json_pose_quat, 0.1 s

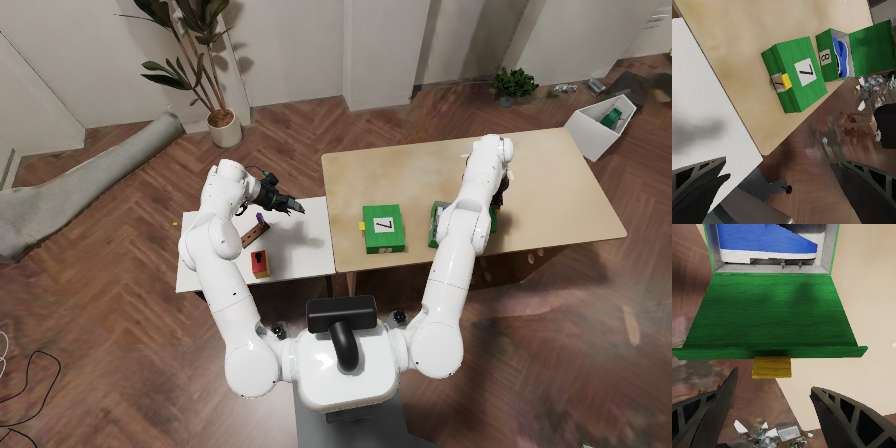R 490 -578 252, -10 -39 -92, 96 -29 1, 54. L 506 119 258, -9 -71 -70, -40 -62 68, 79. Camera -127 11 1316, 48 -2 -88, -8 -100 -2
{"right": {"position": [0.490, -0.578, 0.252], "rotation": [0.127, 0.786, 0.584, -0.160], "gripper": 0.054}, "left": {"position": [0.506, 0.119, 0.258], "rotation": [0.385, 0.899, -0.206, 0.037], "gripper": 0.079}}

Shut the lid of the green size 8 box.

{"right": {"position": [0.483, -0.590, 0.222], "rotation": [0.124, 0.785, 0.584, -0.164], "gripper": 0.050}, "left": {"position": [0.506, 0.120, 0.258]}}
